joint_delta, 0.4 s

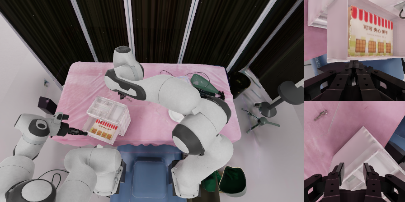R joints 37 5 7 -113 13 117 57, 389 176 304, -15 15 -98, -90 -44 7, 32. L joints 2 -43 66 -161 9 106 10, 172 387 190, 6 -67 -74, -23 -73 65, 1. Camera -112 -8 1159, 48 -1 -88, 3 -100 2

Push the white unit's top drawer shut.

R486574478587471482595501 L458478532464431614497499
